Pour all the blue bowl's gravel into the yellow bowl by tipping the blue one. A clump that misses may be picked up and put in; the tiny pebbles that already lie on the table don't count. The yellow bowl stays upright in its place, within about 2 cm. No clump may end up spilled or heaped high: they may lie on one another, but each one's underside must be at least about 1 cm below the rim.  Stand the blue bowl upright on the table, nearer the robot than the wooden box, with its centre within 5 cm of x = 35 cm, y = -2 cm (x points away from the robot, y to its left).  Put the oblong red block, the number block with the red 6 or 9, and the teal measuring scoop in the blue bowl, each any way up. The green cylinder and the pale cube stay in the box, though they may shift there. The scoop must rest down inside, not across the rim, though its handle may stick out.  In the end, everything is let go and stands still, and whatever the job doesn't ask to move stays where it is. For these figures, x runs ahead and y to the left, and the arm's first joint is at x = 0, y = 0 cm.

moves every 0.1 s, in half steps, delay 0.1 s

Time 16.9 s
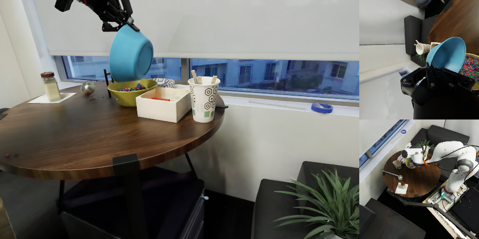C524 R473502403570568477435573521004e391425307

R498526429520500556496
R492538429520500554496
R487544431519502554496
R481552431518502556496
R478556432518502556496
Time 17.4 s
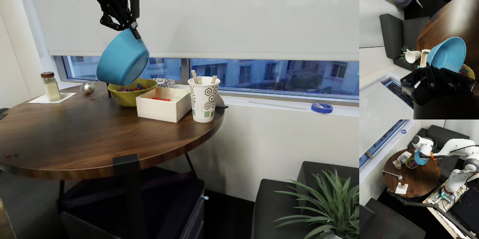C524 R474507388543589486415545527004e391426293

R477558434520500556496
R479558435520502554496
R479556437520502554496
R479554437520502554496
R478554439520502556496
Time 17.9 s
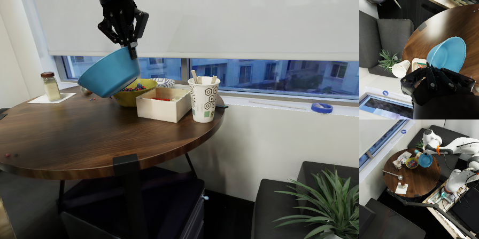C524 R473518374510599496405511530004e393427284

R480552439518502556496
R478556443516502555496
R476558449515502552496
R477568464512500547496
R479578477509500544496
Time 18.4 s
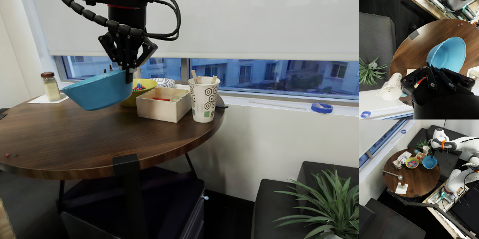C524 R471530361480597509407478529004e396428282

R483582489504500536496
R488578498502502530496
R494566504498502523496
R499554508498502516496
R503546510498502512496
